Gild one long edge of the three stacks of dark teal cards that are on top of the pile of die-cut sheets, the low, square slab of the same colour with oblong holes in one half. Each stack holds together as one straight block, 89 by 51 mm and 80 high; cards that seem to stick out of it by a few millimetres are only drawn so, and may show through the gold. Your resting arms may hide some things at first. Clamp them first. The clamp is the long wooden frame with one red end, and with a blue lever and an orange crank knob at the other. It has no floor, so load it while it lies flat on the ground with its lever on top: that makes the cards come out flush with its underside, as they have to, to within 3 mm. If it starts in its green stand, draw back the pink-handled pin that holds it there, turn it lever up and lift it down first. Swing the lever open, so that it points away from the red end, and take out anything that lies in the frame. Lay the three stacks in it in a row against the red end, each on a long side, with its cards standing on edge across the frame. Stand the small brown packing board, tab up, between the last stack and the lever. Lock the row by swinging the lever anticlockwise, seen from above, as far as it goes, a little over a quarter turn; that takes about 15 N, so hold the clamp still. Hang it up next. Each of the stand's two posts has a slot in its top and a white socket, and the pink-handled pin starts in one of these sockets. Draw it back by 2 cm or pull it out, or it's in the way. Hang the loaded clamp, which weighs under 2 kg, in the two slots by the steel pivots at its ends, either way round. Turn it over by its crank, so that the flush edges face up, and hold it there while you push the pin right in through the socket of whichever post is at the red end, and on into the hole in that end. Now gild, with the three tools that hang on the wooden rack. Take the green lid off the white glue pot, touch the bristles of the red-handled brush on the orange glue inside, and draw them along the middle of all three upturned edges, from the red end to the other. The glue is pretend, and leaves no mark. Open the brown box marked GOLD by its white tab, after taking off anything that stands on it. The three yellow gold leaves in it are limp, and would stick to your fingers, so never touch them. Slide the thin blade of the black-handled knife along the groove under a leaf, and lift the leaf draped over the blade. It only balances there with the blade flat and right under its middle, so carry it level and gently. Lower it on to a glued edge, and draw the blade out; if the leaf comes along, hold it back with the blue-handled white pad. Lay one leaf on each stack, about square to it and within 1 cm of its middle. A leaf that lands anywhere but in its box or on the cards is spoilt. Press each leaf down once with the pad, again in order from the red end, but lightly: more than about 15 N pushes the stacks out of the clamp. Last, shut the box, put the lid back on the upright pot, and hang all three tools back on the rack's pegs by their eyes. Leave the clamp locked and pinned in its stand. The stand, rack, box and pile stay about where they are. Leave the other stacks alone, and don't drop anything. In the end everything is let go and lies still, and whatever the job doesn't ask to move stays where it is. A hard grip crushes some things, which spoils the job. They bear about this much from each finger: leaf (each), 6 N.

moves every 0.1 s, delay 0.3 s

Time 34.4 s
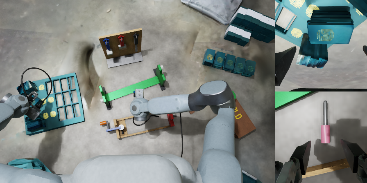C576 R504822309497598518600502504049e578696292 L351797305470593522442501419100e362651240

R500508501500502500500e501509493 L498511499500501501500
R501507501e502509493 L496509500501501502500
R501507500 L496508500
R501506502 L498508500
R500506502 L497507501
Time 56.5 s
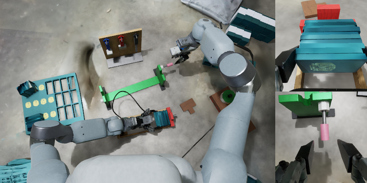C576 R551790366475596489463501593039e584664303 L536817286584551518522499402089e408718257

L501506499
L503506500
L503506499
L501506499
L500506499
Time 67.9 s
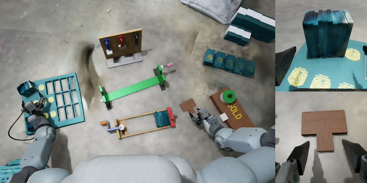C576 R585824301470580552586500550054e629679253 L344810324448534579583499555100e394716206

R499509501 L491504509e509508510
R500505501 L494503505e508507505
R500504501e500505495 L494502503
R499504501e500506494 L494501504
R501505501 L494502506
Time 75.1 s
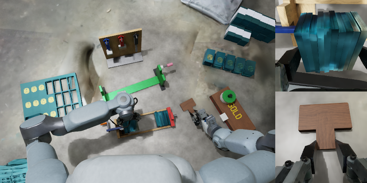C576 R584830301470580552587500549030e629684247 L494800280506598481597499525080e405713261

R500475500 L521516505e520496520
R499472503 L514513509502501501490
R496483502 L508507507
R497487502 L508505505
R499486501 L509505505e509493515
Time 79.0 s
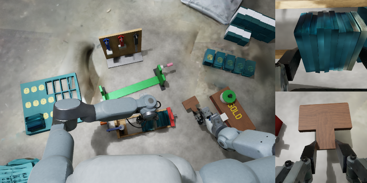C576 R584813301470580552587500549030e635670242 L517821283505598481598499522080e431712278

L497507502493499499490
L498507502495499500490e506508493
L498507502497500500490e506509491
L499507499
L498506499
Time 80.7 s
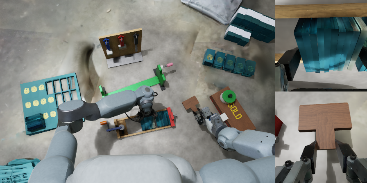C576 R584813301470580552587500549030e635670242 L517826285508594467597500522084e435715276

L499489500
L500484501
L501483501e494500498
L492469500502500501513e480497498
L485456498503499501513
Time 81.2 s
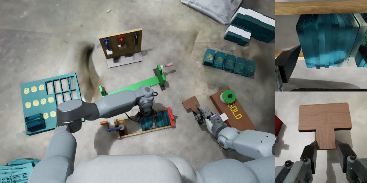C576 R584813301470580552587500549030e635670242 L517823284508594467597500522088e433714276

L479461499504500500509
L475473499505501500500
L469481497506501501500
L469482497506500501500
L469482496505500502500e467480499
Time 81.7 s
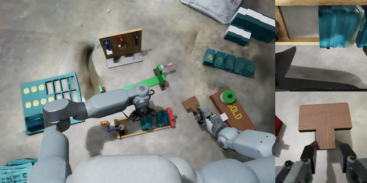C576 R584813301470580552587500549030e635670242 L509808285506596472597500524100e421711276

L469482496505500502500e469477501
L469482498506501501500
L468483497506501501500
L469483496505500502500
L470483496505500502500e472475495
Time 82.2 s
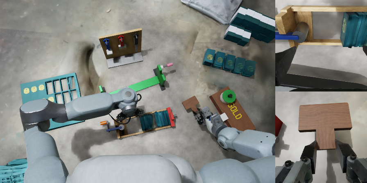C576 R584813301470580552587500549030e635670242 L493799285504598482597501525100e404702274

L469483496506500502500e472472494
L468483497506500502500
L469483495505500501500
L469483496505500501500
L468483496505500502500
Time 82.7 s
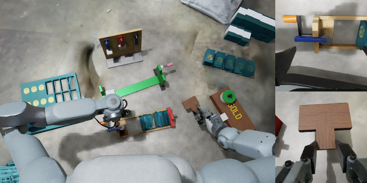C576 R584813301470580552587500549030e635670242 L476791285501600492597501526100e389691270

L469483496505500502500e476473483
L483490497503500500500e486480493
L485491498503500501500
L481490498503500501500
L479490497503500501500
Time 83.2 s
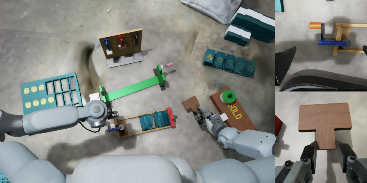C576 R584813301470580552587500549030e635670242 L460783284498600501596501526100e377681261

L489494498
L492495497501500501500
L491495498
L489495498501500501500
L491496499
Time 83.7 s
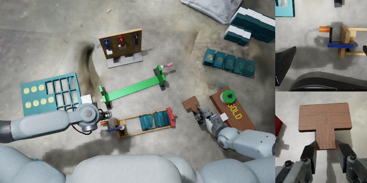C576 R584813301470580552587500549030e635670242 L453779284497600506596501527100e371674256

L493496498501500500500e495489496
L493496499e496489497
L493497498502500501500
L493497499
L497498497
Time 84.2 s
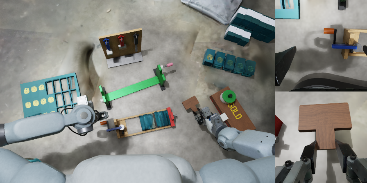C576 R584813301470580552587500549030e635670242 L449776284497600508596501527100e369671253

L499499498
hold
hold
hold
hold
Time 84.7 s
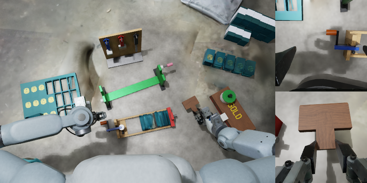C576 R584813301470580552587500549030e635670242 L447775284496599510596501527100e368669251

L500501500e499500498
L502503504501500498500e500503497
L506505510503499497500e500506495
L508507516505498496500e501510494
L512509521506497494500e502514493
L512510524507496494500e502517490
L511511527508496494500e503520487
L509513529508496493500e503520484
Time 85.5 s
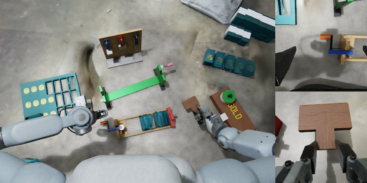C576 R584813301470580552587500549030e635670242 L450777288501599515596495528100e368672249

L504514531509495493500e503520480
L499514531510493493500e503521476
L492515529510493494500e503520472
L483516527510493496500e504519469
L474518524510492497500e504517466
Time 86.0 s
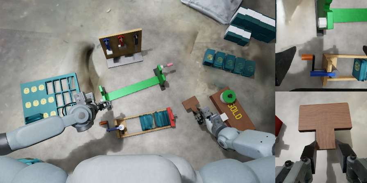C576 R584813301470580552587500549030e635670242 L455782304512594531592478533100e369681241

L465519519509492498500e504514463
L455521513509492501500e504511461
L446521506508493503500e504507459
L439522497507493504500e504502457
L430521490506494506500e504498457
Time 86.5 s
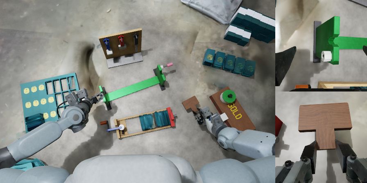C576 R584813301470580552587500549030e635670242 L444788317513585551586465537100e370689224

L426520481505495508500e504494458
L423518474503496510500e504490459
L423515468502497510500e504487462
L423511463501499511500e504483464
L424508459499500512500e504481467
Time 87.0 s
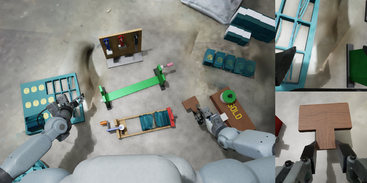C576 R584813301470580552587500549030e635670242 L413797316501578563586468539100e371688204

L429505457498500511500e503480470
L435501457498501510500e503479474
L441499459497502510500e503480478
L447497462497502509500e502481482
L456496467497502507500e502483485
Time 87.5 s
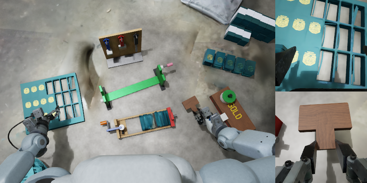C576 R584813301470580552587500549030e635670242 L377800299488576564591484537100e372680188

L464496472497501506500e502486488
L474496479498501505500e502490492
L485498487499501503500e501494495
L493499494e501498498
L497499498
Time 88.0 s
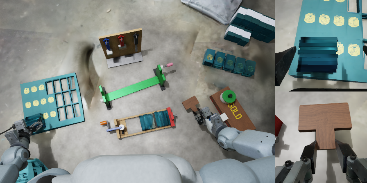C576 R584813301470580552587500549030e635670242 L356799285480576562594497533100e373672180

L498500499
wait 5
L498513502
L497526505
L498531504
L498526504
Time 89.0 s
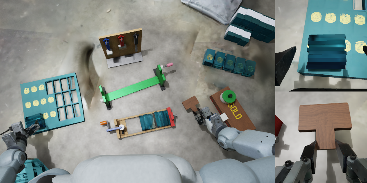C576 R584813301470580552587500549030e635670242 L353799283479576562595499533100e373672179

L498520503500501500500
L498517502
L498515500
L500512500
L500506500
